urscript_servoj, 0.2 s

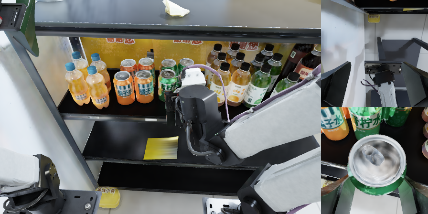R joints 45 75 11 45 33 9, 278 -77 371, 94 17 -29, 19 -98 4, 65. L joints 18 70 100 -93 8 16, 190 278 608, 46 0 -89, 1 -100 0, 87. Camera -139 -32 790, 71 4 -71, 6 -100 0
servoj([0.7831, 1.3163, 0.1834, 0.7829, 0.5733, 0.1489]) # right
rq_move(64) # right
servoj([0.3145, 1.2295, 1.7436, -1.6182, 0.1428, 0.2732]) # left
rq_move(0) # left

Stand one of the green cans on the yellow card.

servoj([0.9975, 1.3069, 0.1781, 0.7206, 0.9338, 0.3175]) # right
rq_move(187) # right
